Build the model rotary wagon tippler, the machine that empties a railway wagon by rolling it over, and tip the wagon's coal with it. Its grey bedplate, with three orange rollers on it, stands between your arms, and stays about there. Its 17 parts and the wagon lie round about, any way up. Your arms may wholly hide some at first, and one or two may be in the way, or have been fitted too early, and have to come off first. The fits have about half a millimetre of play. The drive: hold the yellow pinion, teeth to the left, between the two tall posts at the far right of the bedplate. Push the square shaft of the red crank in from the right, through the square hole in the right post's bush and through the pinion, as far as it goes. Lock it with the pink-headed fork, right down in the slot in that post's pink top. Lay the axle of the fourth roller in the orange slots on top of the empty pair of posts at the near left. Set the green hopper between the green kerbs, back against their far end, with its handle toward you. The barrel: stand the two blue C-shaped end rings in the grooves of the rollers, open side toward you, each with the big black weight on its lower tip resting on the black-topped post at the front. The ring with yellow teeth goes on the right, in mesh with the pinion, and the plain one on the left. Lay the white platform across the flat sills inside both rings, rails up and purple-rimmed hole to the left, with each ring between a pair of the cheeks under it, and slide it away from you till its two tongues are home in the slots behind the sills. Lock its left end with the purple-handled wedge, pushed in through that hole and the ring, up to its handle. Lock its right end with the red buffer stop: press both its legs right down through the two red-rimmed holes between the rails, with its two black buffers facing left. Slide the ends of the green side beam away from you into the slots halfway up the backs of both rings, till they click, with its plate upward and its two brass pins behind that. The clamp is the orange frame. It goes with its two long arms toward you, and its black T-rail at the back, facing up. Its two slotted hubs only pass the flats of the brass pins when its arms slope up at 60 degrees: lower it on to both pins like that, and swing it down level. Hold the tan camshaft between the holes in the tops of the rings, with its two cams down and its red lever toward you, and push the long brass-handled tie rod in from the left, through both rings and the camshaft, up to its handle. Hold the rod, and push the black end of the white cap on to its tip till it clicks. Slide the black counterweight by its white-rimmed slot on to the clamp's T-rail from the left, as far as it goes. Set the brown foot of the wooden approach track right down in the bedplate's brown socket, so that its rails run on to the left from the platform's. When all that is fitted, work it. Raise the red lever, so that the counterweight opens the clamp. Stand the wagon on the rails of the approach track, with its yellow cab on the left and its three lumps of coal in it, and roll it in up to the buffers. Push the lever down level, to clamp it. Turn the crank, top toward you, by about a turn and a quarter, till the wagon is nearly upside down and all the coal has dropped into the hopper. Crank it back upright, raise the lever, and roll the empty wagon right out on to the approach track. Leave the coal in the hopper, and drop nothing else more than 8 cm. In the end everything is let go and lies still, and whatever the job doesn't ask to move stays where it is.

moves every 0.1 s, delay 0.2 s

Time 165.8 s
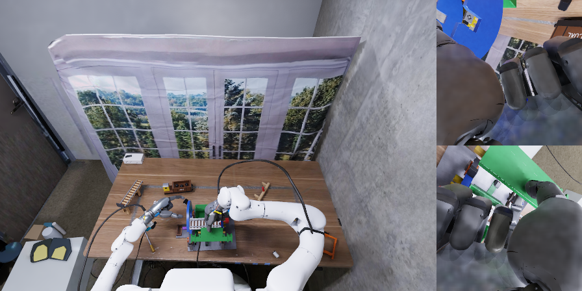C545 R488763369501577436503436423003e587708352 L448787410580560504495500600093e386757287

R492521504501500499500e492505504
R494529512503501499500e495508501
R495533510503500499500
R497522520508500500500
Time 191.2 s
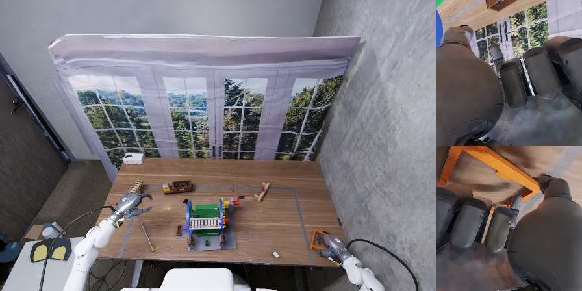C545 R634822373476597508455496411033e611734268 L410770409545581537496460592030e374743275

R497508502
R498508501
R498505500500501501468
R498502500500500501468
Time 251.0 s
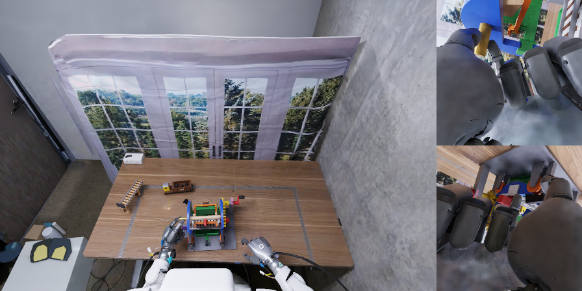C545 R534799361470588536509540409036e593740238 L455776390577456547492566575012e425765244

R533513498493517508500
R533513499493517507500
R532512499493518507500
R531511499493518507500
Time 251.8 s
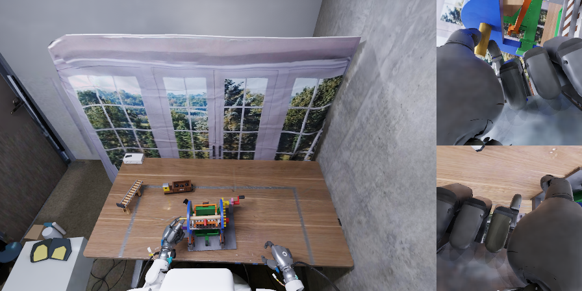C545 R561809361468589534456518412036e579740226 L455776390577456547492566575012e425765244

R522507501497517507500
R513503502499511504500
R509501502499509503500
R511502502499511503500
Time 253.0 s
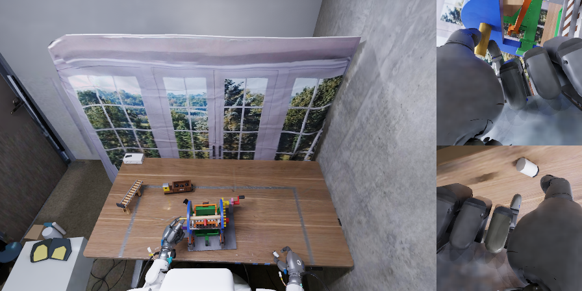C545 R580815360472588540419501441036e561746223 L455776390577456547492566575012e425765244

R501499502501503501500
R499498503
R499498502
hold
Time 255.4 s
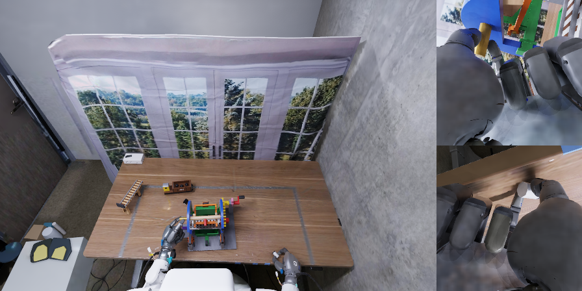C545 R578826363471586541418499443014e560752228 L455776390577456547492566575012e425765244

hold
hold
hold
hold
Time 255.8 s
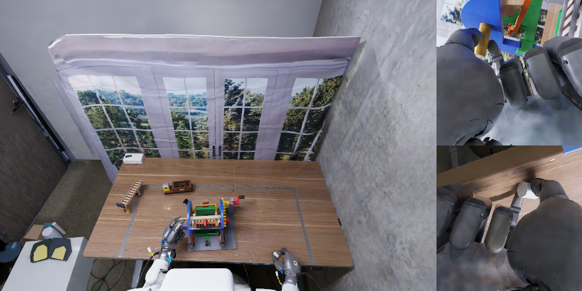C545 R578826363471586541418500443014e560752228 L455776390577456547492566575012e425765244

R496484502499498500490
R491468505498495501490
R479460514496489502490
R470464520494484502490
R466464524494482503490
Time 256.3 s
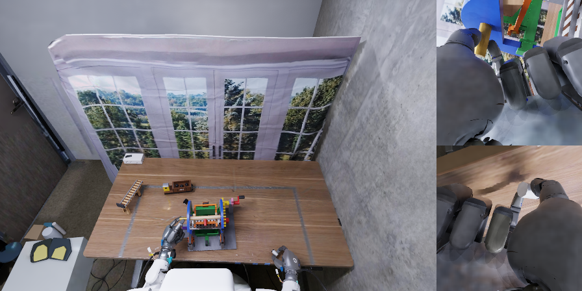C545 R575820364467587536421495439014e562751228 L455776390577456547492566575012e425765244

R466463525494482503490
R467464526494483502490
R466463527495483503490
R465463527495482503490
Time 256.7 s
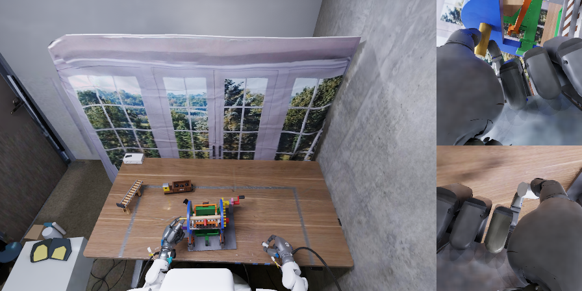C545 R561808371456589515439483423014e574753236 L455776390577456547492566575012e425765244

R466463527495482503490
R465463528495482503490e523514564
R465465527495482503490e520511569
R465466527494483503490
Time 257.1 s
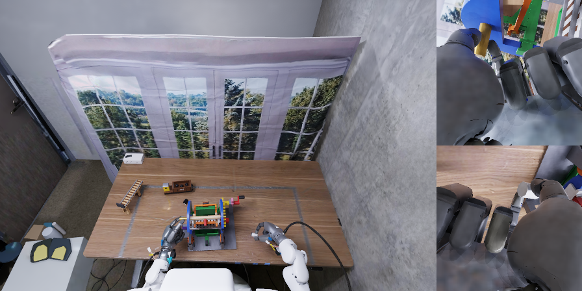C545 R547796379451587493461471412014e586758256 L455776390577456547492566575012e425765244

R465466527494483503490
R464466527494482503490
R465466527494482503490
R473477520497489502490
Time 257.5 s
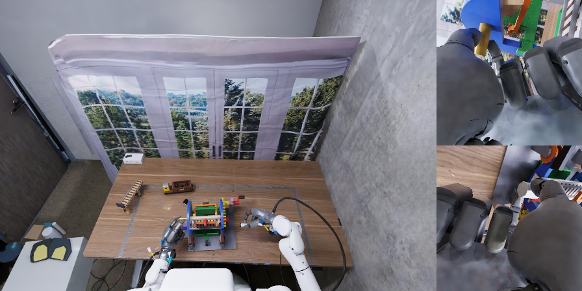C545 R532784388451582471486459410014e593759283 L455776390577456547492566575012e425765244

R482488511500496501490e509486524
R486497502e512486509
R491499500500498499490
R490498499
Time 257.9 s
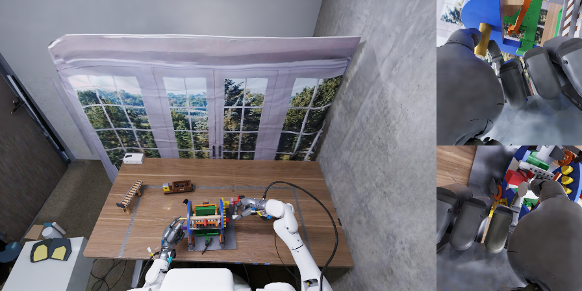C545 R523777394452579461499455411014e595756301 L455776390577456547492566575012e425765244

R491498501
R491498501
R490497500e506492506
R492498500500499501490e508491505
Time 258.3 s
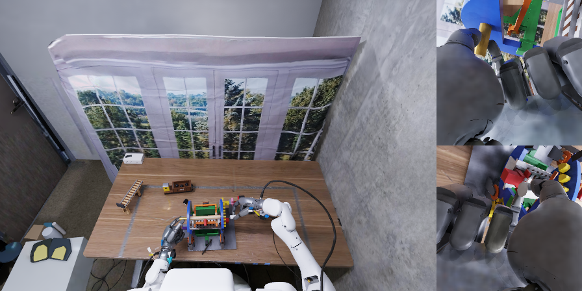C545 R520777394454579460500454411014e597754303 L455776390577456547492566575012e425765244

R497499500
hold
hold
hold
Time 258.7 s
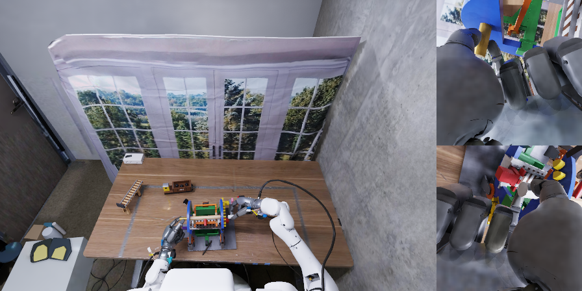C545 R517776394453578459501454411014e598752305 L455776390577456547492566575012e425765244

hold
R499500500497499500490
R499499500494499500490
R496499501496500500490
R494499501
R494500500e505493504
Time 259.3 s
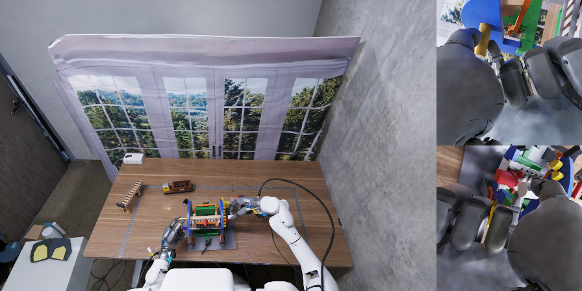C545 R517776394454576455501450413014e598751307 L455776390577456547492566575012e425765244

R493499500e506492504
R493499499
R493499498
R496499498
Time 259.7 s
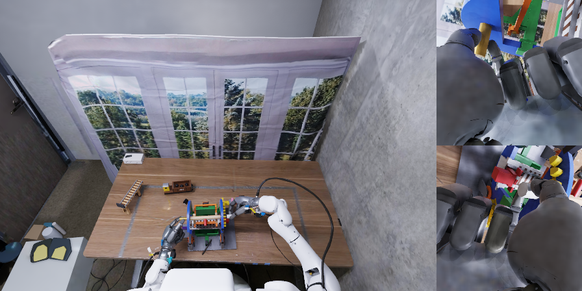C545 R515776394453576455501450414014e599749309 L455776390577456547492566575012e425765244

R497500498
R497500498
R497500498
R498500499
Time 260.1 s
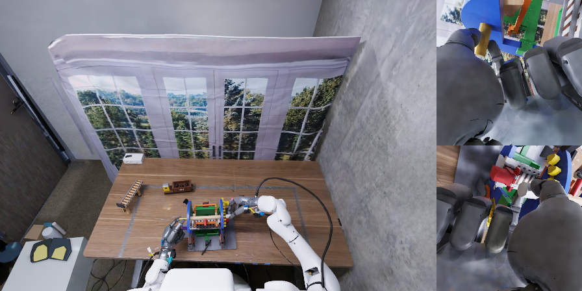C545 R514776394453576455501450414014e599749310 L455776390577456547492566575012e425765244

hold
R497500499 L501500499
R496500499 L502500499
R495500499 L503500499
R495500499 L505500500
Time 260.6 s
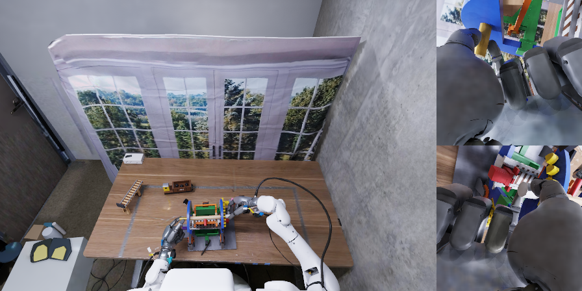C545 R513776394453576455501450414014e598749310 L455776390577456547492566575012e425765244

R495500499 L504500500
R495500499 L503500499
R495500499e502496503 L503500499
R496500499e502496502 L504500499
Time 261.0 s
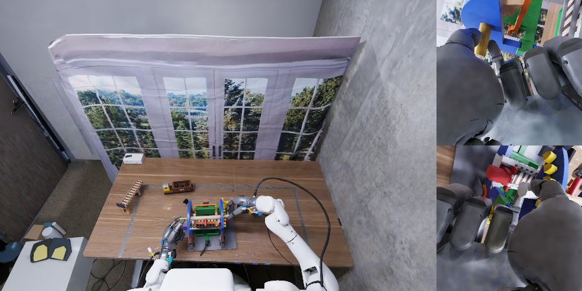C545 R512776394453576455501450414014e598749311 L455776390576456547491566575012e426765244

R497500498 L505500499
R497500498 L505500499
R497500498 L505500499
R498500498 L505500499
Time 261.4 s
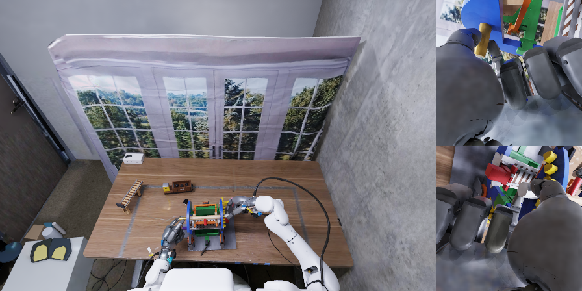C545 R512776394453576455500450414014e598748311 L455776390576456548491566575012e426765244

R498500498 L505500499
R497500498 L505500499
R497500498 L505500499
R498500498 L505500499
R498500498 L505500499
R498500498 L505500499
R498500498 L505500499
R496500499500499499490 L506500499
R494500499501499498490 L507501500
R495500499 L507501500
R496501498 L508500499
R496501498 L509500499
R496501498 L509500499
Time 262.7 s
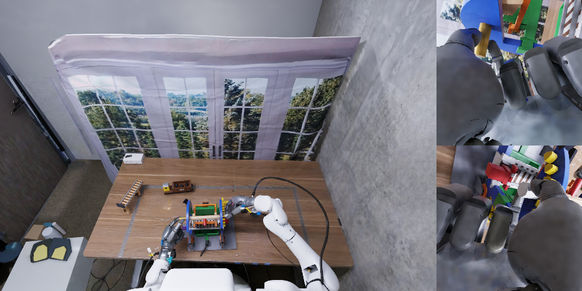C545 R511776394455578456500450413014e598748312 L454776390576456548490566575012e426765244

R496501498 L509500499
R497501498 L509500499
R497501498 L509500499
R496501498 L509500499
R496501498 L509500499
R497501498 L509500499
R497501498 L509500499
R496501498 L509500499
R496501498 L509500499
R500501499 L506500498
R503501499 L503500498
R502501499 L503500498
L503500499
L503500499
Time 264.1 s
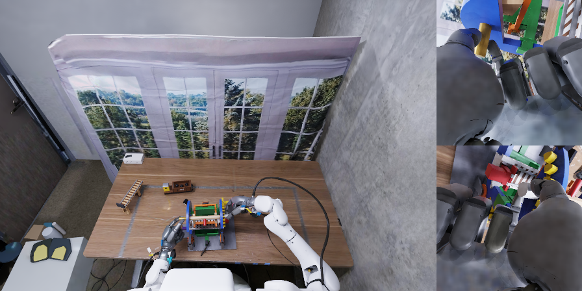C545 R511776394455578456500451413014e599748312 L454776390576456548491566575012e426765244

L503500499
L503500499
L503500499
L503500499
L502500499
L502500499
L502500499
L502500499
L502500499
L502500499
L502500499
L502500499
R500500500500500500518 L502500499500501500519
R500500500500500500518 L502500499500501500519
R500500500500500500514 L502500500500500500513
R501499502 L496499502
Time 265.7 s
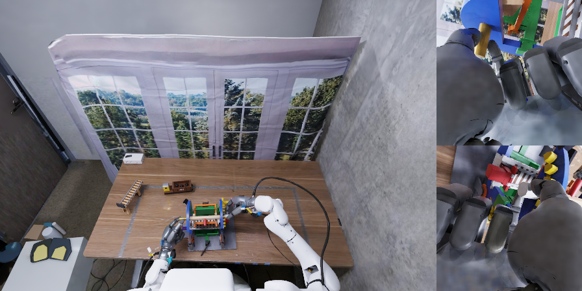C545 R511776394455577455501450413020e599748312 L456776390577456547492566575018e425765244

R501499502 L496499501
R501499502 L497500501
L498500501
hold
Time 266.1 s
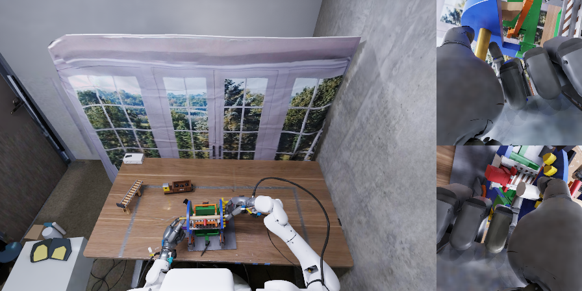C545 R511776394455577455501450413028e599748312 L456776390577456547492566575026e426765244

hold
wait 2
R506490506 L488507493
R512479511 L476513486
R512480512 L479515487
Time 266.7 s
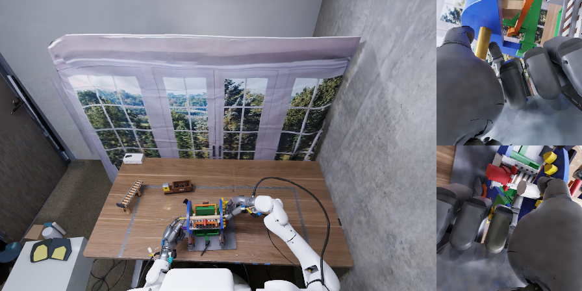C545 R512775394455577455501450413028e599747312 L455776390577456547492565575026e425765244

R514487512505500500500 L476510495500502503500
R517493510509499500500 L470506501502504506500
R520495510509500500500e511494484 L464506504502503507500
R523500510512500501500e512497475 L469506509503505511521
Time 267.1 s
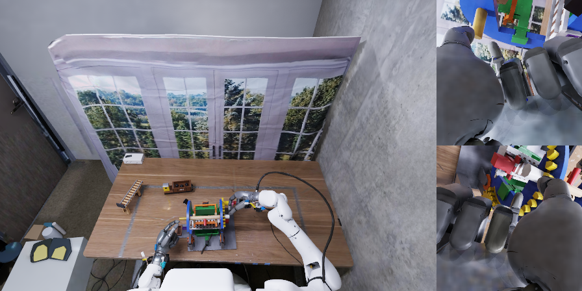C545 R516769399455579458502454411028e600745313 L446781386578458545491565576026e421763243

R528502512517500501500 L474507514505507515521
R531506510517501501500 L477506517506508517511
R532506510517501500500 L481506517506508517500
R532506510517500500500 L485506517506508517500
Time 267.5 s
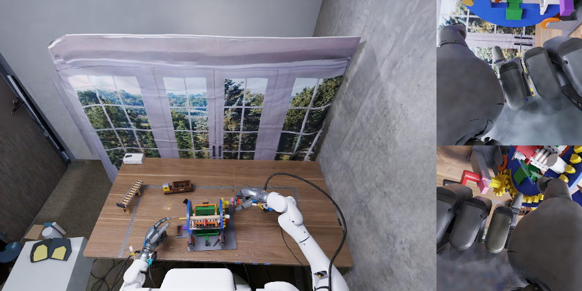C545 R525767404454586476503474403028e604745303 L434783389588470536487559580045e411764250

R531505511518500501500 L487507517506508517500
R531506512517500501500 L489506517506508517500
R531506511517500501500 L490506516505508516500
R531505512517501501500 L492506516505508516500
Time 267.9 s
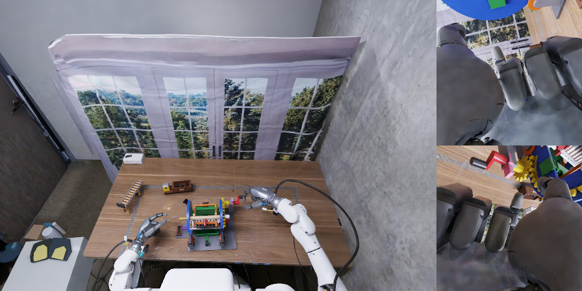C545 R537768409454589499504501400028e605747293 L429786396597491524483548586046e402765261

R531505512517501501500 L494507516506508517500
R530504512518500501500 L496507516506508517500
R531504512518500501500 L496507516505508516500
R520503508510500501500 L497507516505509516500
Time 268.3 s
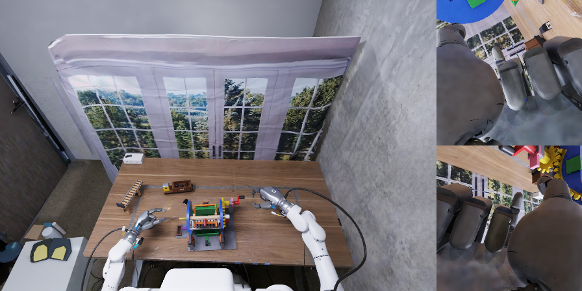C545 R548769414453585522505528404028e603749288 L426789402598513513483537591046e395764272

R508501504 L497507516505509517500
R499498501 L498506517505508517500
R498499499 L499506516506508516500
L500506516506509516500
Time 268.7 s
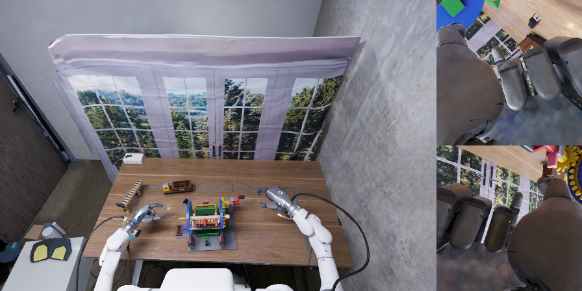C545 R555770416452582532504539408028e602751289 L424792408593536504486526596046e391761284

L500507516505509516500
L500506516505508517500
L501507516505508517500
L502506516505508516500
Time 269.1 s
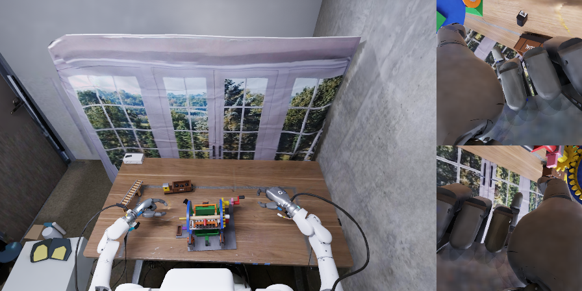C545 R555770416452582532505539408028e602751290 L424795414582557497493515599046e388758295

L502505516506508516500
L503505516506509517500
L503505517505509517500
L504505517505508516500
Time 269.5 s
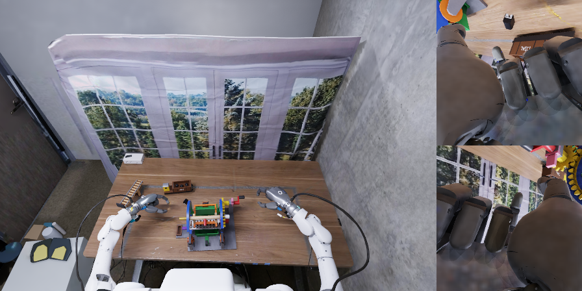C545 R554770416452581532505539408028e602751289 L424799420565576493502507600046e387755305

L505505516506508516500
L506506515506508517500
L506505516506508517500
L508504516506509516500
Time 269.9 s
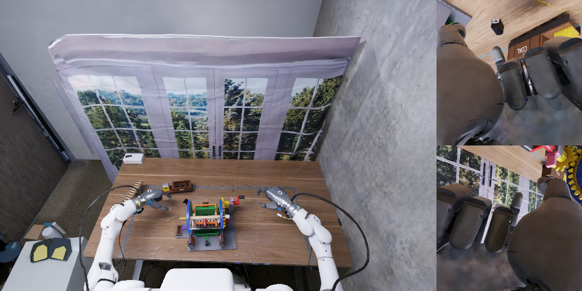C545 R554770416452581532505539408028e602751289 L426802426544590493513501599046e387751314

L510503516505509516500
L512505516505508516500
L514505516506509516500
L516505516506509516500e505492517
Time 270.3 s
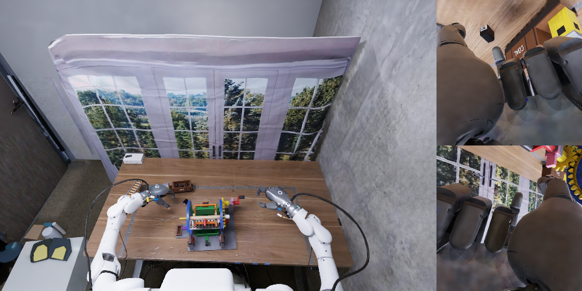C545 R554770416452581532505539408028e602751289 L428805432520598497525498597046e388748321

L517504516506509516500
L521505515506509517500
L524505515505508516500
L518502509503505509500
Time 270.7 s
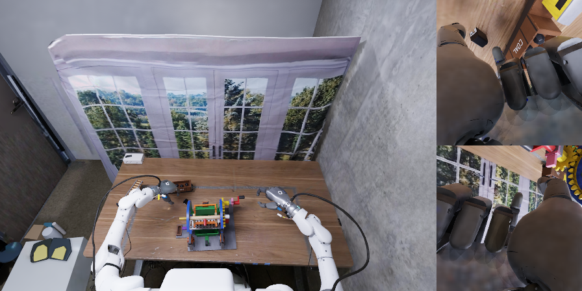C545 R554770416452581532505539408028e602751289 L433808439496600504537498593046e391746328

L515500505502503505500
L513502504501502505500
L518501503501502504500
L514500503501501503500
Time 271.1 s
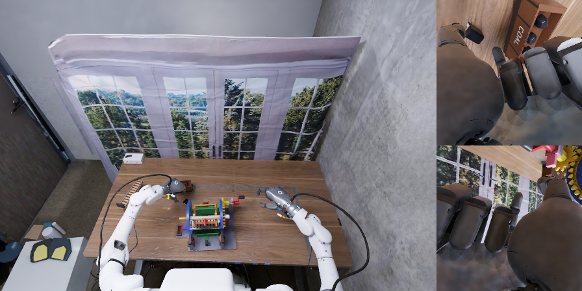C545 R554770416452581532505539408028e602751289 L440809442484598509543499590046e395746332

L510500503501501503500
L508500503
L508500502501501502500
L507500502
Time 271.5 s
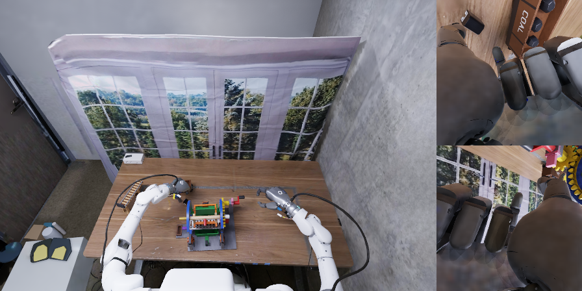C545 R554770416452581532505539408028e602751289 L445810443480597511545500589046e397746333

L508500502501501502500
L506500502
L503500501
hold
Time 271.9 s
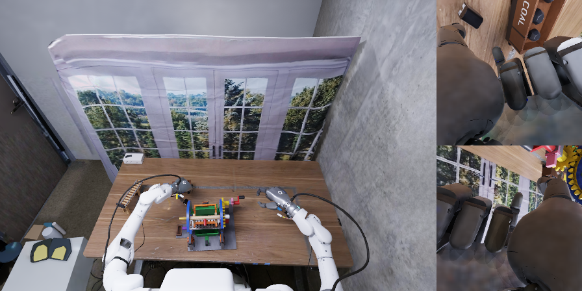C545 R554770416452581532505539408028e602751289 L448810444478597512546499589046e399747334

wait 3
L498511500
L497520500
L498522498
L498519498
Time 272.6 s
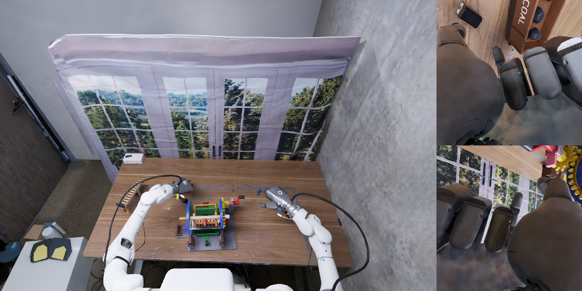C545 R554770416452581532505539408028e602751289 L448812445478597513546499589046e399747335

L498516499
L498514499
L499511499
L500505500
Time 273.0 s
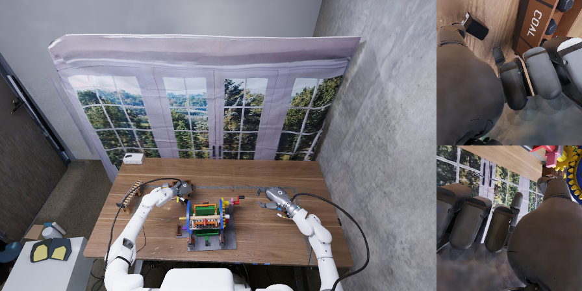C545 R554770416452581532505539408028e602751289 L447819444477597512546499589046e400748335

L500504500
L499505501
L499508501
L499508501
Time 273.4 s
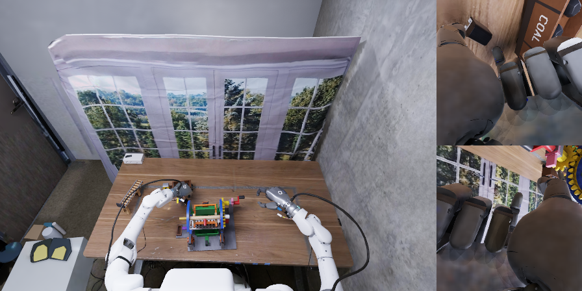C545 R554770416452581532505539408028e602751289 L447821444478597512546500589046e401748335

L500504500500500501460
L500501500500500501460
L501500500500500500477
L501500500500500500477
